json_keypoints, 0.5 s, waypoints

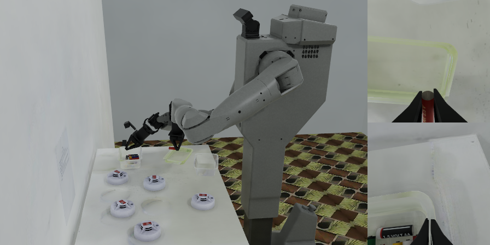R 667 -177 48, 74 -3 -68, -13 -99 -9, 2. L 415 -82 76, 0 0 -100, 31 95 0, 13. Base. Camera 575 1752 884, -10 -93 -34, -99 10 0
{"right": {"points": [578.7, -172.9, 128.6, 668.6, -165.7, 48.6, 665.8, -187.7, 46.6]}, "left": {"points": [415.3, -81.6, 196.4, 420.2, -66.2, 76.4, 410.1, -97.2, 76.5]}, "base": [0.0, 0.0, 0.000]}

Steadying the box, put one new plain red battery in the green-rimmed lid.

{"right": {"points": [579.1, -171.4, 129.1, 668.0, -165.8, 48.1, 665.5, -185.6, 46.4]}, "left": {"points": [411.7, -82.5, 192.5, 415.0, -70.7, 72.3, 407.1, -95.8, 72.6]}, "base": [-0.4, -0.3, 0.000]}
